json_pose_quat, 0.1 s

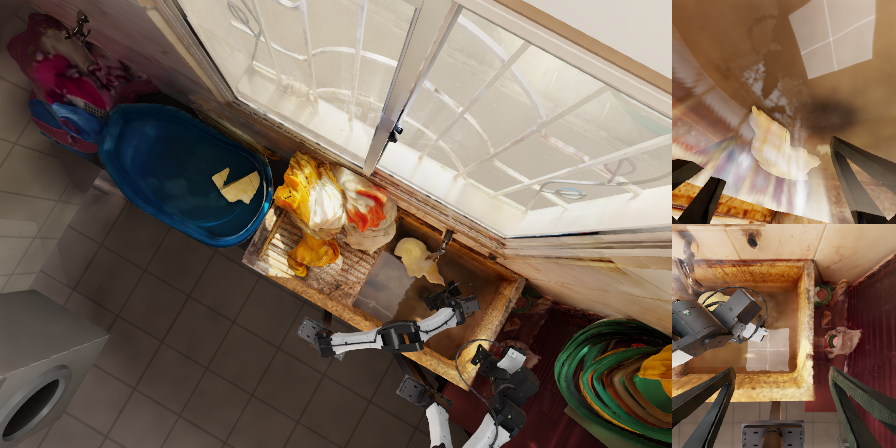R 285 -264 467, 45 0 -89, 1 -100 0, 97. L 395 -95 157, 27 17 -95, -88 45 -17, 98. Camera 330 362 1678, 6 3 -100, 49 -87 0
{"right": {"position": [0.285, -0.264, 0.467], "rotation": [0.001, -0.973, -0.003, -0.230], "gripper": 0.097}, "left": {"position": [0.395, -0.095, 0.157], "rotation": [0.164, -0.526, 0.834, 0.001], "gripper": 0.098}}

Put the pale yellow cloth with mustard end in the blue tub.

{"right": {"rotation": [0.000, -0.973, -0.003, -0.229], "gripper": 0.098}, "left": {"position": [0.412, -0.089, 0.129], "rotation": [0.163, -0.535, 0.829, -0.006]}}
